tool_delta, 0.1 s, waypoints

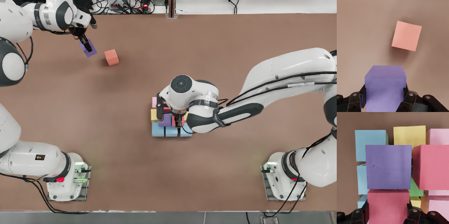R 43 930 317, 0 100 -1, -3 1 100, 53. L -443 892 716, 1 100 -2, 52 -2 -85, 54. Camera 1035, 0 94 35, 100 0 0

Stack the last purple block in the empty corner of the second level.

R495500497499500501460 L498500499502500499460
